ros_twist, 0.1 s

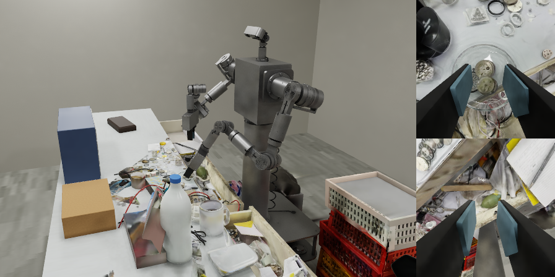R 312 -226 63, 0 0 -100, -62 -78 0, 25. L 447 154 28, 45 -26 -85, -50 -87 0, 38. Camera 905 1675 780, -32 -88 -34, -94 34 0

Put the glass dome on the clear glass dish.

right_twist: {linear: {x: 0.000, y: 0.000, z: 0.000}, angular: {x: 0.00, y: 0.00, z: 0.00}}
right_gripper: {position: 0.024}
left_twist: {linear: {x: 0.000, y: 0.031, z: 0.044}, angular: {x: 0.10, y: 0.12, z: 0.00}}
left_gripper: {position: 0.038}
